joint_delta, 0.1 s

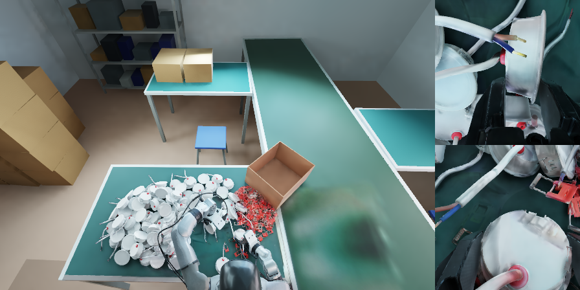R joints 1 -15 17 -31 6 44 21, 254 -37 26, 65 59 -48, 65 -76 -4, 62. L joints -106 48 -115 20 -25 -9 -71, 297 129 66, -14 7 -99, -74 66 15, 24. Camera -41 54 1085, 65 4 -76, 4 -100 -1

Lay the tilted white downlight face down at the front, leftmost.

R505493499482499495502488 L491503506498496500499487
